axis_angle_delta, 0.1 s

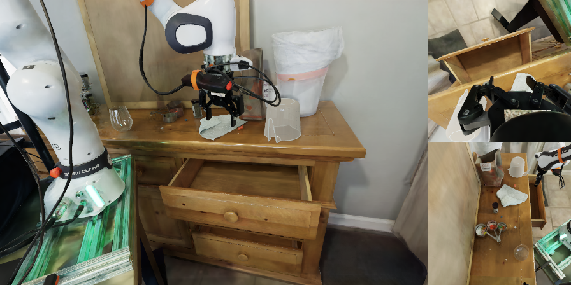R 411 0 95, -2 14 -99, -61 78 13, 87. Camera 207 -601 352, 25 85 -46, 94 -33 -10

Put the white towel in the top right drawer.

position: 3.7 7.3 0.8; rotation: -0.75 -0.08 -0.65 9.1; gripper: 8.7
